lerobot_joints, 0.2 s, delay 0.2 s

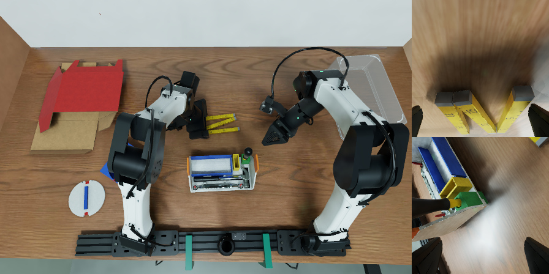R joints 4 118 90 -81 -36 -53, 312 -135 109, -29 58 -76, 67 -45 -59, 70. L joints -17 125 86 -43 23 -112, 397 68 20, 2 -41 -91, 100 7 -1, 92. Camera 32 53 820, 37 2 -93, 0 -100 -2
{"right_j1.pos": 3.7, "right_j2.pos": 118.0, "right_j3.pos": 89.6, "right_j4.pos": -81.2, "right_j5.pos": -36.3, "right_j6.pos": -53.0, "right_grip.pos": 76, "left_j1.pos": -17.3, "left_j2.pos": 125.1, "left_j3.pos": 85.9, "left_j4.pos": -42.9, "left_j5.pos": 23.1, "left_j6.pos": -112.0, "left_grip.pos": 99}

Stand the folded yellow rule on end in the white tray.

{"right_j1.pos": 3.7, "right_j2.pos": 118.0, "right_j3.pos": 89.6, "right_j4.pos": -81.2, "right_j5.pos": -36.3, "right_j6.pos": -53.0, "right_grip.pos": 76, "left_j1.pos": -16.8, "left_j2.pos": 126.6, "left_j3.pos": 86.3, "left_j4.pos": -40.9, "left_j5.pos": 25.0, "left_j6.pos": -112.3, "left_grip.pos": 99}
